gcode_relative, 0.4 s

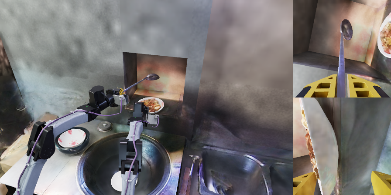R 699 -116 179, 89 1 -45, -45 -2 -89, 65. L 626 -3 370, 93 -36 0, -9 -21 -97, 8. Camera -302 -391 943, 83 22 -52, 26 -97 0

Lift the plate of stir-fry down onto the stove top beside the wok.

T1 G91 G1 X-0.5 Y0.9 Z0.0 A0.0 B0.3 C-0.2 S63.6
T2 G91 G1 X0.0 Y0.0 Z0.0 A0.0 B0.0 C0.0 S0.0
